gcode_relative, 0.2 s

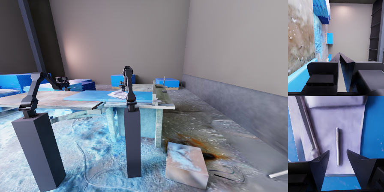R 432 -335 80, 12 12 -99, 68 -74 -1, 46. L 634 420 171, 100 2 3, -3 1 100, 0. Camera -842 -387 378, 95 -14 -28, -15 -99 0

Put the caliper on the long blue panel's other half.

T1 G91 G1 X0.3 Y-0.2 Z7.3
